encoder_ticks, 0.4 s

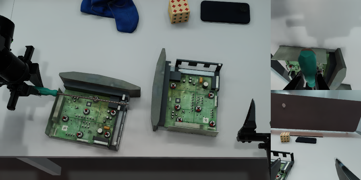R joints 1 3 1 5 3 -3, 248 -298 169, 100 -3 -1, -3 -100 5, 88. L joints 3 102 83 -73 15 -78, 323 268 93, -8 -27 -96, 99 -15 -5, 19. Camera 11 -2 847, 38 2 -93, 0 -100 -2
2060,2077,2056,2104,2082,2014,88,2079,3213,2995,1219,2215,1159,19

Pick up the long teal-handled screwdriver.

2060,2077,2056,2104,2082,2014,88,2076,3159,2909,1260,2232,1176,0
